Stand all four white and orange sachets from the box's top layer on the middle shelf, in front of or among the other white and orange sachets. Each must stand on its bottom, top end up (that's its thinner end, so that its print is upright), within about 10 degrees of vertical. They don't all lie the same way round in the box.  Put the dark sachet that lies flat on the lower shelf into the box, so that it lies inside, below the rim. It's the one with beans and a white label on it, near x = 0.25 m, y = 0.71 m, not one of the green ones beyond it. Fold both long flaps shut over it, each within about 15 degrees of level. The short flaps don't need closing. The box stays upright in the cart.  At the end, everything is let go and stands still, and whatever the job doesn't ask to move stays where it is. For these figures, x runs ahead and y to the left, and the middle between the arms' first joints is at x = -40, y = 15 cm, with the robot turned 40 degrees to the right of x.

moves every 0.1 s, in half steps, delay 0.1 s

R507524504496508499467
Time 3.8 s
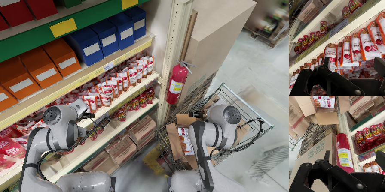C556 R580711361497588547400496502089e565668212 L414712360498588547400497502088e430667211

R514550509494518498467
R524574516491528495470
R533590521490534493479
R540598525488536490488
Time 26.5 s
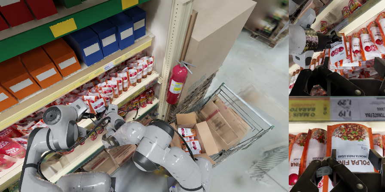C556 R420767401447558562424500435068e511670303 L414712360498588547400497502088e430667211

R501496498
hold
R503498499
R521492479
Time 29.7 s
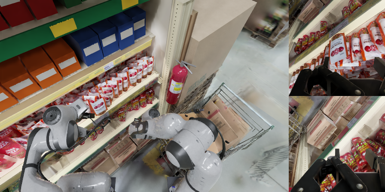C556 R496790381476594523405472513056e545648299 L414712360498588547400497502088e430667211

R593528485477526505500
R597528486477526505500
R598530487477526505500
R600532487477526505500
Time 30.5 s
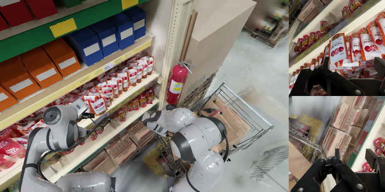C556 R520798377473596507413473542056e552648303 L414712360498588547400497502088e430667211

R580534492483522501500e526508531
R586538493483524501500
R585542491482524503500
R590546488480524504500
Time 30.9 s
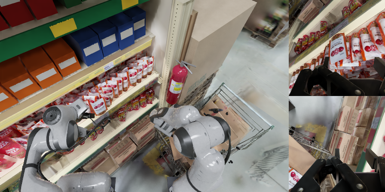C556 R530801376471596502419474552056e555648306 L414712360498588547400497502088e430667211

R576540492482522503500
R581542496484522503500
R584542499484524503500
R593546498482526505500
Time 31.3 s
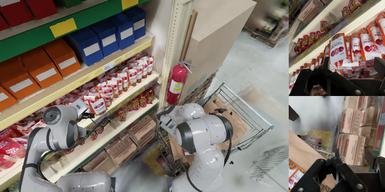C556 R542806374468595497427478564056e559650310 L414712360498588547400497502088e430667211

R580542500486522504500
R584544499486522504500
R587546498486524506500
R594550496484526505500
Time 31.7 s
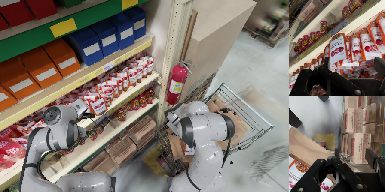C556 R552809373465594494434480572056e562652314 L414712360498588547400497502088e430667211

R580544498486522504500
R583546497486524506500
R585548495486524506500
R594550494485526508500
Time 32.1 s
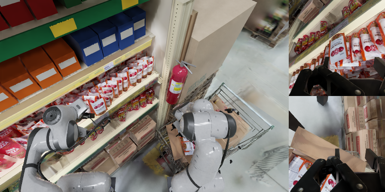C556 R564814373461592493443482580056e566655319 L414712360498588547400497502088e430667211

R581546494488522505500
R583548495487522507500
R584550493486524506500
R593552491485526508500
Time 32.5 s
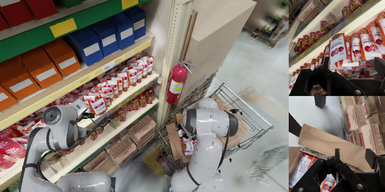C556 R575818372456590493453484587056e571659324 L414712360498588547400497502088e430667211

R580546492487522507500
R585548491486524506500
R587550491486526506500
R593554489483528507500
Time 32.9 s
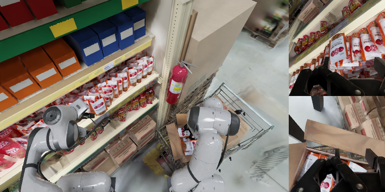C556 R587823371452587493464487592056e578665329 L414712360498588547400497502088e430667211

R579548489486524506500
R581554488483526507500
R581556488483526507500
R590560488481530509500
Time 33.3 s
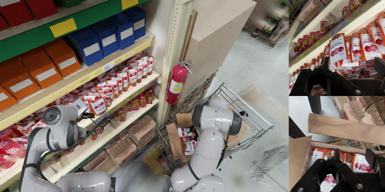C556 R598827370447585495474489596056e585671333 L414712360498588547400497502088e430667211

R575554488484526505500
R571568487484524505500
R563582486484522505500
R562594488481524507500
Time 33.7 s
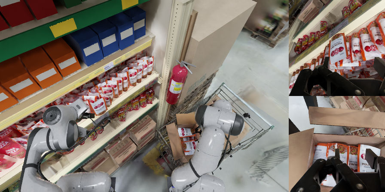C556 R608832369444583497483492598056e591677336 L414712360498588547400497502088e430667211

R552584489484520505500
R539592489486516504500
R526592489489512503500
R515590492489512503500
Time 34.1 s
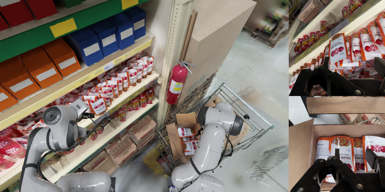C556 R614842369442582497489496599056e596687340 L414712360498588547400497502088e430667211

R511584493491510503500
R511574493491510501500
R511564493491508501500
R509554492494508500500
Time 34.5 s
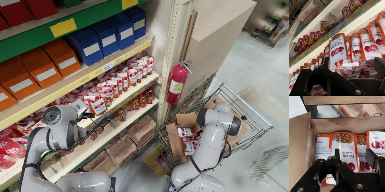C556 R615852369441581496490498600056e599696343 L414712360498588547400497502088e430667211

R509548492494508500500
R507544492494508500500
R507542490494508498500
R507542490494508498500
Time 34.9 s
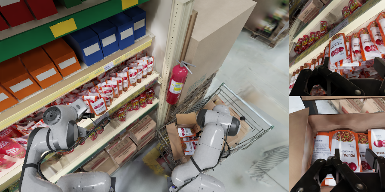C556 R614855369441581496490498600056e599699344 L414712360498588547400497502088e430667211

R507542490494508498500
R508538488494508498500
R510534488494508498500
R510528488494508498500
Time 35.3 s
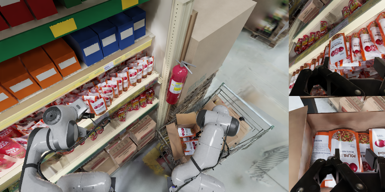C556 R614857369440580496491498600056e600701344 L414712360498588547400497502088e430667211

R512524489495508496500
R510522488495508496500
R510522488495508496500
R507520490494506498500
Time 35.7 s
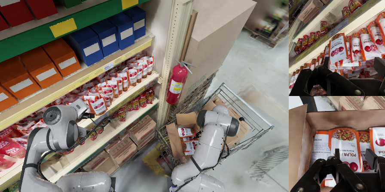C556 R615859369441581497492499600056e601702344 L414712360498588547400497502088e430667211

R505516491496504499500
R504508495
R503502499
hold
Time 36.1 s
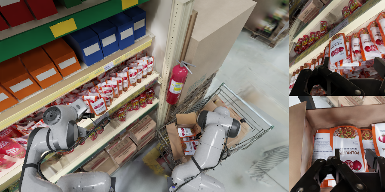C556 R615861368441581497495500600056e602704343 L414712360498588547400497502088e430667211

hold
hold
R499498497
R499498497
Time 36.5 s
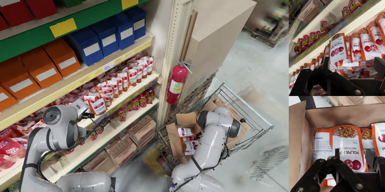C556 R615861368441581497494500600056e602704343 L414712360498588547400497502088e430667211

R499498497
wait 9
R494518500
R489538503
R480564504
R479582508
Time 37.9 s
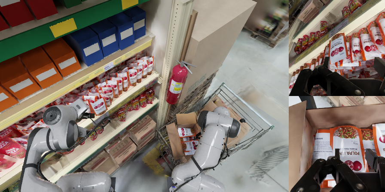C556 R614863367441581496493501600056e602706344 L414712360498588547400497502088e430667211

R484578512
R488576513
R491568514
R493560515504506501500
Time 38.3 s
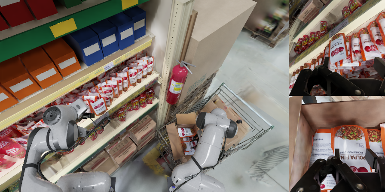C556 R611871366441581494492502600056e602712345 L414712360498588547400497502088e430667211

R495552515504506501500
R499540516504506499500
R499534516504504499500
R500532515504504499500
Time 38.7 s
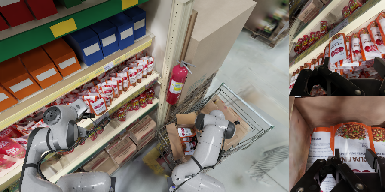C556 R609876366441581493492502600056e602716346 L414712360498588547400497502088e430667211

R498532512504504501500
R497534510504506501500
R495534509504506501500
R497530510504506499500
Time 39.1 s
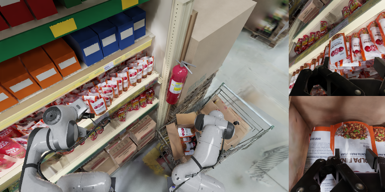C556 R608879366441581493492503600056e602718346 L414712360498588547400497502088e430667211

R498526512506506500500
R502520513506504500500
R504516514506504502500
R504516514506504502500
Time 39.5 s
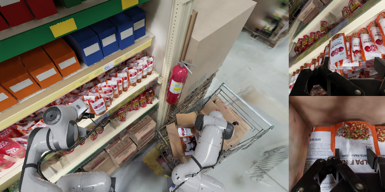C556 R607880366442581493492503600056e602720346 L414712360498588547400497502088e430667211

R504516514506504502460
R503514509506504502460
R502510507504502501460
R501510498502500501460
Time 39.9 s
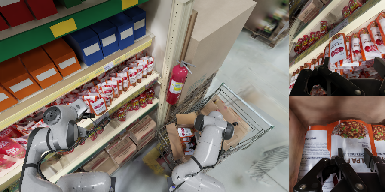C556 R608881368441581496494501600040e602720346 L414712360498588547400497502088e430667211

R499510496502500501464
R499510496500500500464
R499510496500500500464
R499510496
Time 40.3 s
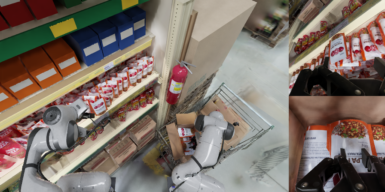C556 R608881368441581496494501600036e603719346 L414712360498588547400497502088e430667211

R499510496
R499510496
R499510496
R499510496
R499510496
R499510496
R499510496
R499510496
R499510496
R499510496
R499510496
R491488495
R483464493
R483420493
R482380492
R485336495
R487354494
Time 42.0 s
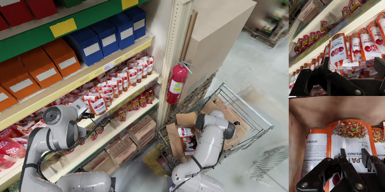C556 R607875368441581497495500600035e602715345 L414712360498588547400497502088e430667211

R485338487
R472330481500494500490
R470362476497492501490
R463350478497490501490
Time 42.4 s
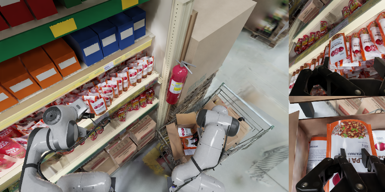C556 R608856370443582499495498600035e598697343 L414712360498588547400497502088e430667211

R440346485501482496490
R419336491504476493490
R428366490504480493490
R411378495508474488490
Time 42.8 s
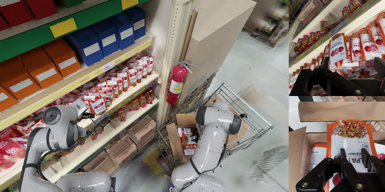C556 R603841372444583497487495599035e592684340 L414712360498588547400497502088e430667211

R401390496512466483490
R397404495512462481490
R394412498514462481490
R403420497514464483490
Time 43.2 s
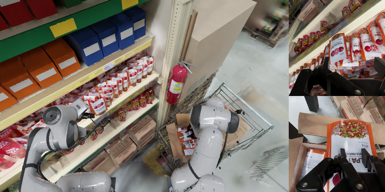C556 R590829376452587495472490596035e581671334 L414712360498588547400497502088e430667211

R411426495516466484490
R417428497516466484490
R423430497515468486490
R421430498516466484490
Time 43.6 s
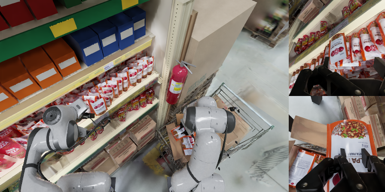C556 R577822380460592495456486589035e572664329 L414712360498588547400497502088e430667211

R418430500516466484490
R421432498516468484490
R418432500517468484490
R418430502517470484490
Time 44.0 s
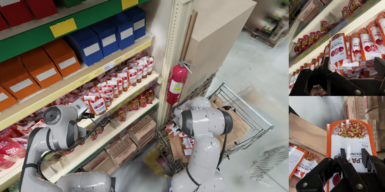C556 R563815384469595497439482577035e564658323 L414712360498588547400497502088e430667211

R424434501517472486490
R424434503519472487490
R422434503521470486490
R428436503519472487490
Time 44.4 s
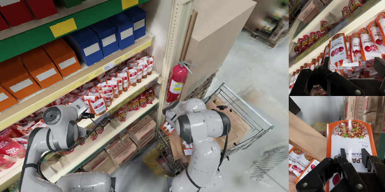C556 R552808388475597502427480565035e559654317 L414712360498588547400497502088e430667211

R424436501521472488490
R424436503523470488490
R430440503523472488490
R428438503522472490490
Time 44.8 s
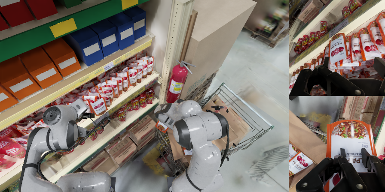C556 R542802391480598508418478553035e556652313 L414712360498588547400497502088e430667211

R425438504524472491490
R432440504523474493490
R429440505526472491490
R427438506526470491490
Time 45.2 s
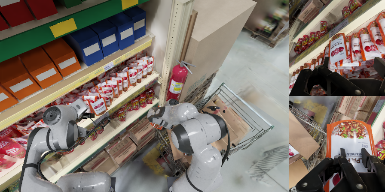C556 R529795395482597518410477536035e553650309 L414712360498588547400497502088e430667211

R434444504523474493490
R429442505525472495490
R429440507526470496490
R437444506526472496490
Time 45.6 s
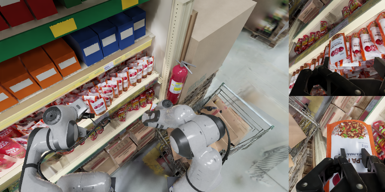C556 R519790398482595526405476522035e551649306 L414712360498588547400497502088e430667211

R434442509528470496490
R429440511531466495490
R439446508526470496490
R436442511528468496490
